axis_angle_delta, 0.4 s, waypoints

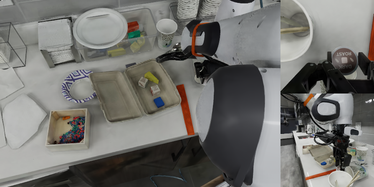R 394 -310 89, -7 0 -100, 37 93 -2, 50. Camera 86 132 802, 45 -22 -86, -45 -89 0

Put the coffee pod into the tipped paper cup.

position: 2.8 -2.1 -2.8; rotation: 0.02 0.97 -0.24 1.9; gripper: 1.0
